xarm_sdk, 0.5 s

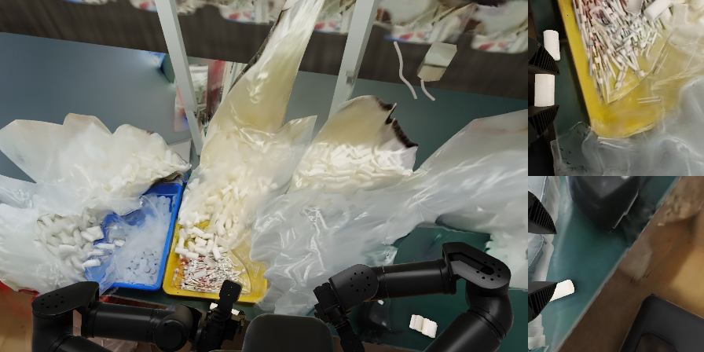R 228 -172 77, 10 -22 -97, -40 88 -24, 50. L 223 127 68, 39 -14 -91, -34 -94 0, 32. Camera 22 35 1252, 49 1 -87, 2 -100 0
right.set_servo_cartesian([228.4, -172.0, 76.6, -166.0, -0.2, -155.5])
right.set_gripper_position(449)
left.set_servo_cartesian([223.3, 126.8, 67.6, -180.0, -24.3, -19.8])
left.set_gripper_position(288)

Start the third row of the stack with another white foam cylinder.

right.set_servo_cartesian([209.4, -145.0, 75.8, -164.6, 0.1, -141.5])
right.set_gripper_position(455)
left.set_servo_cartesian([223.4, 126.8, 67.6, -179.9, -24.3, -19.8])
left.set_gripper_position(283)
